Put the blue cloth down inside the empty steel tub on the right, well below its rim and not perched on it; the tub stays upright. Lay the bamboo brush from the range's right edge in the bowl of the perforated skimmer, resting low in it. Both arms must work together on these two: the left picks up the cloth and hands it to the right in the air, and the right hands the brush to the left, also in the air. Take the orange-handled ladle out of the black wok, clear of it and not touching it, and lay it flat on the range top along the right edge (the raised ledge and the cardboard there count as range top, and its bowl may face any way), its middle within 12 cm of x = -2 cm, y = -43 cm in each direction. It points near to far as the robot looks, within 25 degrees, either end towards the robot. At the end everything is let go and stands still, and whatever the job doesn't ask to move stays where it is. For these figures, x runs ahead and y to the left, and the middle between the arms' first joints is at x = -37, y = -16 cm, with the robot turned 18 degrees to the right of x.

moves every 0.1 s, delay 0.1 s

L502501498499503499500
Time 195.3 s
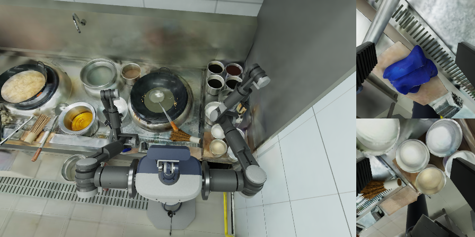C561 R592748407502600501572500431075e560732381 L390816403498599488577509563074e412790363

L505503496498507499500
L508506492497512498500
L510508489496516498500
L513510485495521497500
L516511483495525496500
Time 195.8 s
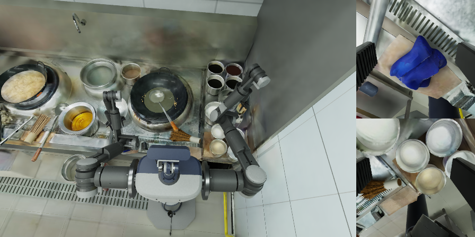C561 R592748407502600501572500431075e560732381 L393818398498599483589509545074e411793361

L516512482494525496500
L516513482494525497500
L515512483494524497500
L515512483494524497500
L511516485496518497500
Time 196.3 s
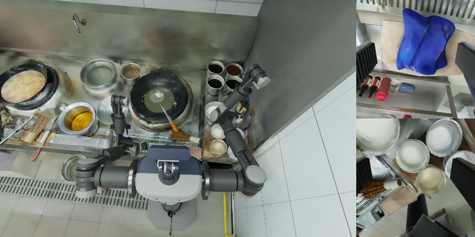C561 R592748407502600501572500431075e560732381 L401824389495596474600505498074e411798355

L507521486497512498500
L503521489498506499500
L501519492
L500511496
L500504499
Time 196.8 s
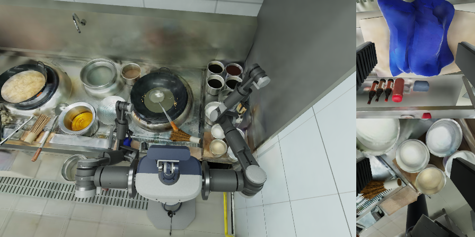C561 R592748407502600501572500431075e560732381 L404833383493596472598502482074e410804348

hold
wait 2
L501507500500499500500
L501514498500497501500
L501517495499497501500
L501518495499498500500
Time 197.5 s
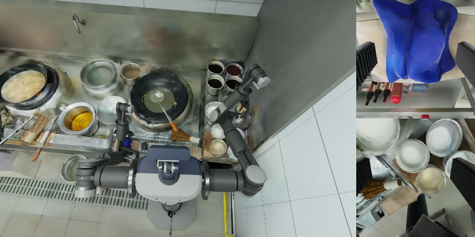C561 R592748407502600501572500431075e560732381 L404837383493596472599502484074e410806346

L500516495
L500514495
L500512496
L499512496e490506492
L499507497e491504495
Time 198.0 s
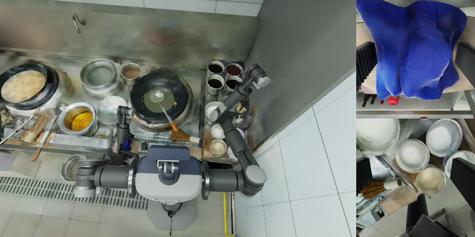C561 R592748407502600501572500431075e560732381 L404844381494596471599502485074e410809341

L498502499
L500499500500499500491
L500496501500499500491
L500496501500500500485
L500497501500500500489
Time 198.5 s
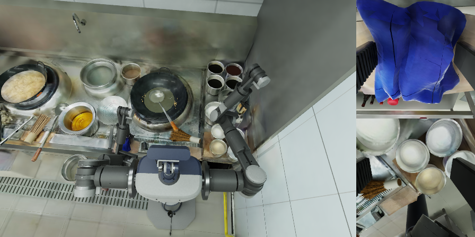C561 R592748407502600501572500431075e560732381 L404844381493596471599502485071e408809341

L501498501500500500485
L501498501500499500487
L500499501500499500482e492500502
L500499501500500500485e491500502
L498500501500501500460
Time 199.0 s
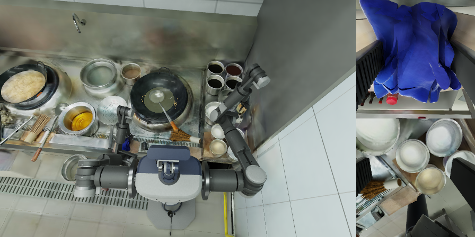C561 R592748407502600501572500431075e560732381 L404842381493596471599503486058e407809342

L500500501500500500460
L501501500500500500460
L501501500500500500460
L500501500500500500460
L500500500
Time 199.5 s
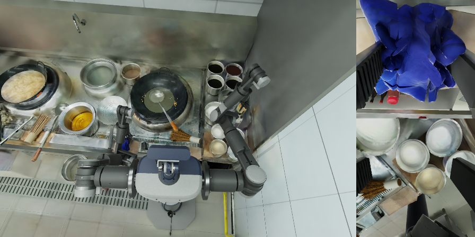C561 R592748407502600501572500431075e560732381 L404842381493596471599503486054e407808342

L500498500
L500497501
L501496501
L501494500e494498504
L500494501e493498505
L498497501
hold
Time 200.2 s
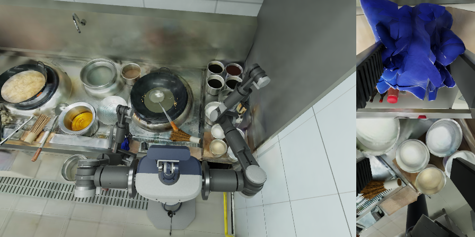C561 R592748407502600501572500431075e560732381 L404840381493596471599503486054e405808343

hold
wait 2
L500504500
L500508500
L500507500500500500514
L500505500499500500512
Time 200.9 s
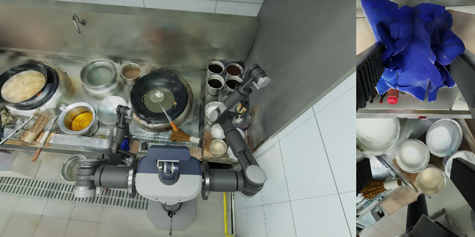C561 R592748407502600501572500431075e560732381 L404841381493596472599503486054e405808343

L500500500499500500522
L500496500500500500515
L499491503500502499509
L497487506500503499500e492494511
L496486507501503500500e491493512
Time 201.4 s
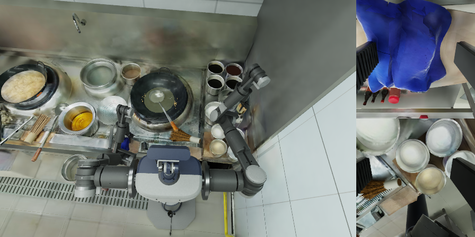C561 R592748407502600501572500431075e560732381 L404840382494595471599502484072e405808344

L495486507501503500500
L498492504
L499497502
hold
hold
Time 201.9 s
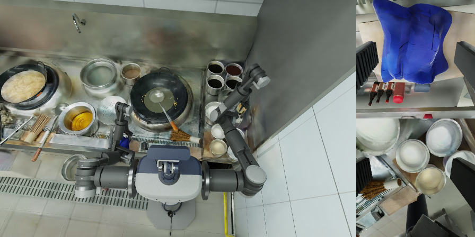C561 R592748407502600501572500431075e560732381 L403836383493596472598502481072e402806347

hold
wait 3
L499503500499502499500
L497506498499503497500
L494509497499504496500
L493511496498506494500
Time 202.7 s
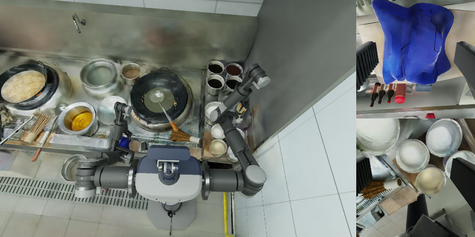C561 R592748407502600501572500431075e560732381 L402837383495595471597498478072e401806347

L494509496498505495500
L495507497499502497500
L497509497
L498511497
L500510496500500501500
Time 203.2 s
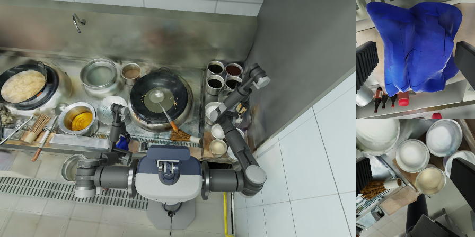C561 R592748407502600501572500431075e560732381 L400841382499595470596492472072e397808344

L501509496500500502500
L503508497501500504500
L503506498502500506500
L502504498501501504500
L501502498
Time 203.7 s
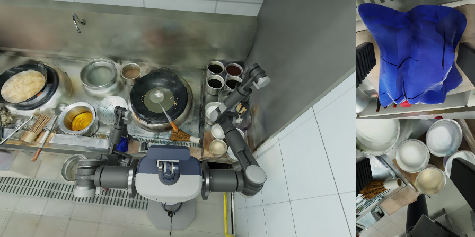C561 R592748407502600501572500431075e560732381 L400845381493596472596499472076e397809341

L501499500499500500491
L501497501499500500491
L501496501500500500485e495498503
L501497501500500500488e495499502
L499498501500501500485
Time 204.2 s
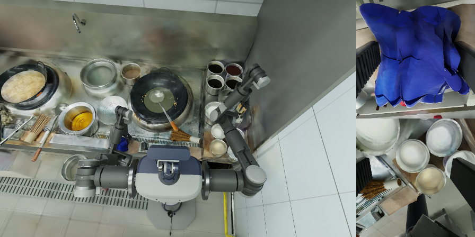C561 R592748407502600501572500431075e560732381 L401844381493595471596499473067e397809342

L501498500500501499488
L500498500500500500483
L500499500500500500485
L501500500500500500460
L501500500500500500460
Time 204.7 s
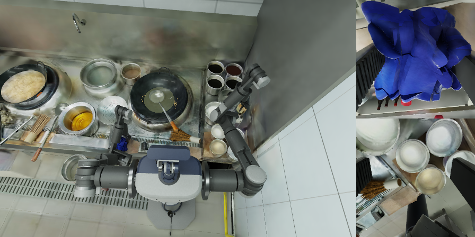C561 R592748407502600501572500431075e560732381 L401842381492595471596499472059e397809343

L501499500500500500460
L502500501500500499460
L501499499500500499460
L501500500500500500460
L500499500
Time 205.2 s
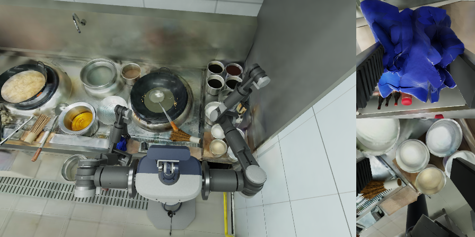C561 R592748407502600501572500431075e560732381 L400841381492596471596499472053e397808344

L500497500
L501496500
L501496500
L500495500
L500494500
L501496500
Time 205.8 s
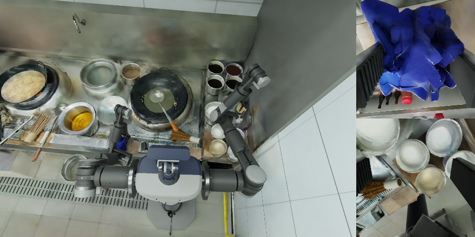C561 R592748407502600501572500431075e560732381 L400839381492595471596499472053e397808344

hold
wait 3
L500499501
L500497501
L500495502
L500494502
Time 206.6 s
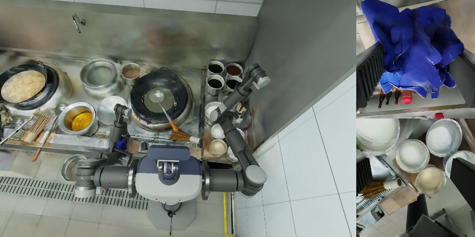C561 R592748407502600501572500431075e560732381 L400838381492595471596499472053e398807345

L501493502
L501493502
L501493503
L500493503
L500495502
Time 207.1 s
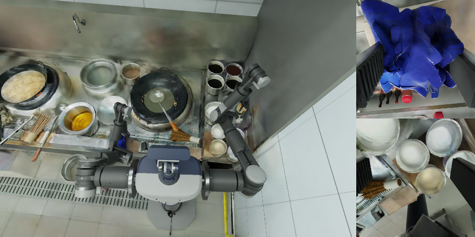C561 R592748407502600501572500431075e560732381 L401834382492595471596499472053e399806348

hold
hold
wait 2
L500491503
L500481505
L501469510
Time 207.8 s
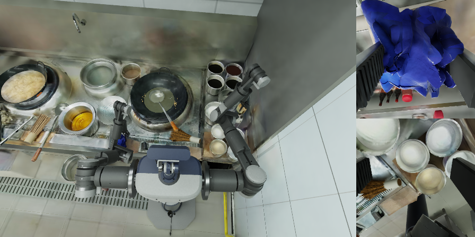C561 R592748407502600501572500431075e560732381 L401831383492595471596499472053e398803351

L501461513
L502458515501499499490
L499458515500498500490
R490501501501498503500e490497497 L501459517499493500490
R481502502502497505500e486497495 L510461518498487499490
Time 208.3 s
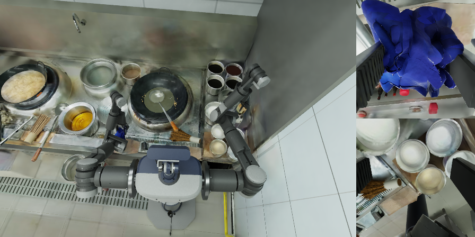C561 R591748407501600501572500431075e559732381 L403812389495595469597497476053e390790364

R463502502504494510500 L520470518495481497490
R451503503505491513500 L526477517494476495490
R444504504505490514500 L531481516494474494490e511481513
R441505504506489515500 L532482516493473494490e505483511
R440506503506489516500 L528482515493473495490
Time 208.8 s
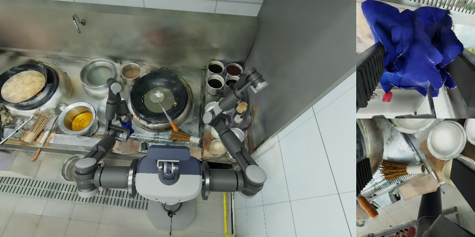C561 R569749410480598509579521442075e550733377 L416799397515591462598491518052e395778374

R442507503505490516500 L530482515493474495490
R443507503505489515500 L532482515493474494490e509491505
R443507503506489515500 L531482516493474494490e504494503
R443508502505489515500 L528483516494474494490
R443508502505489515500 L529483516494473494490
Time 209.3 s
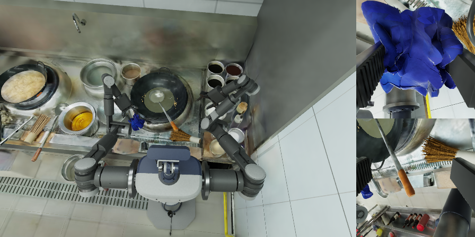C561 R537750413450585514577551462075e548746374 L431790405542584465575489565052e400774377

R443508502505489515500 L531483515494474494490
R443509502505489515500 L531483515494474494490e507505497
R443509502505489515500 L531483515494474494490e503508495
R442508502505489515500 L526486514493475496490
R447508501505490513500 L524487512494478496490
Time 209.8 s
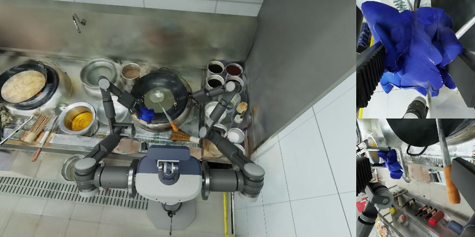C561 R507752416425566511564575484075e548763368 L447781413563576483532494595052e406775375

R451508500504491512500e504527487 L523488510496481496490
R465507500503493509500e506520491 L517491507497487497490e496509495
R478507500501495505500 L512494504498492498490e485509497
R490503500500498503500 L501501502500496500490
R497501499e504504500
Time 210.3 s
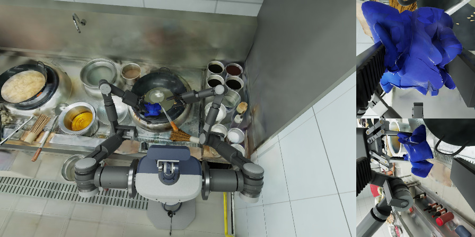C561 R488755417415552505552586496075e549772363 L456776417570571496506500600052e410778373

Re505503501
R501502501
hold
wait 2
R494507500
R487514501
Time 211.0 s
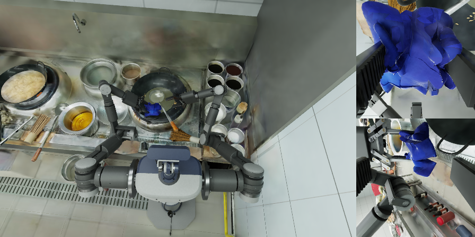C561 R487755417414551505551586497075e549774362 L456777417570571497505500600052e409779373

R479523501e508517492
R474528501e511520491
R475529500
R474522499
R474519500e506509496
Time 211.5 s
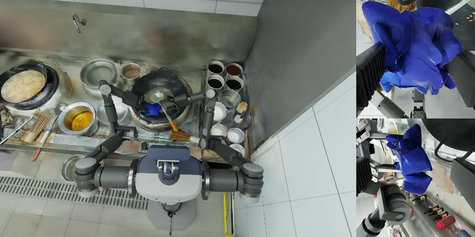C561 R476766418414551505551586497075e551781358 L456777418570571497505500600052e409779373

R473517499e510508498
R480517500
R483513499
R491506499500500500460e513503505
R498501499500500500460e521503510
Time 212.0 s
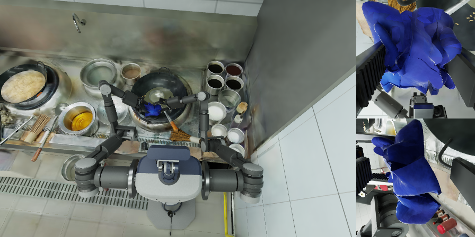C561 R464773418414550505550586496071e552783356 L456777417570571497505500600052e409779373

R504503502501500498460
R501501501500500499460 L500500500500500500460
R500501500500500500466 L500500500500501500460
R500501500500500500467 L500500500500500500460
R500500500500500500469
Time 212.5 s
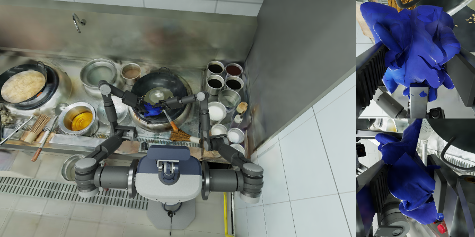C561 R464772418414550505550586497032e556784358 L456777418570571497505500600050e409779373

R500500500500500500469
R500501500500500500469
hold
L499499500499500500526
L498499500499500500526
Re518500509 L492491501500500500524e482496504
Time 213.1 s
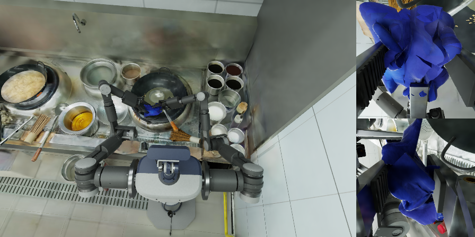C561 R464772418414551505550586497032e557784358 L456777418570571496505500600059e408778373

Re523499511 L485485501500500500508e476492507
R512498502 L472478502501501501500
R517489499 L468470502502501500500
R528483501500500499490 L476473502509507500500
R537481503500500497490e536489521 L487481501515514500500e477487506
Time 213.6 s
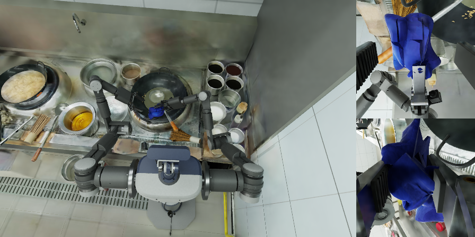C561 R469772417415552504552585497031e564783361 L447766418570571496510496599073e400772377

R546484510501500493490e541480528 L494488500518518500500e479493503
R554491516502500488490 L496493500520520500500
R557495523502500483490 L499493499521521500500
R559499528502500479490 L499493499521521500500
R560500531502501478490 L499493499521521500500
